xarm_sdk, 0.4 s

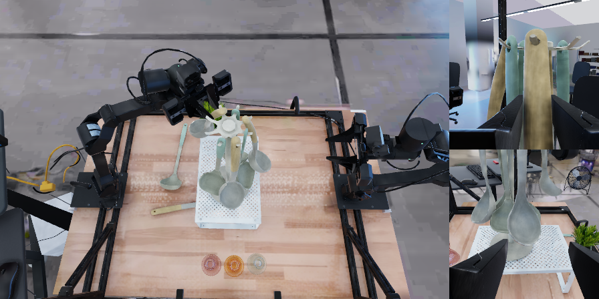R 20 -263 382, 10 96 -25, 99 -11 0, 49. L 54 39 497, -79 -59 18, -60 80 0, 21. Camera -283 4 1034, 42 2 -91, 1 -100 -1
right.set_servo_cartesian([20.2, -263.4, 382.0, 178.9, -75.7, 85.0])
right.set_gripper_position(522)
left.set_servo_cartesian([54.2, 38.7, 496.7, 1.0, -79.7, 35.7])
left.set_gripper_position(219)

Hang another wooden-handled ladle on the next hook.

right.set_servo_cartesian([20.1, -263.4, 382.2, 179.2, -75.7, 84.8])
right.set_gripper_position(528)
left.set_servo_cartesian([54.3, 38.6, 496.3, 2.0, -79.7, 34.8])
left.set_gripper_position(340)
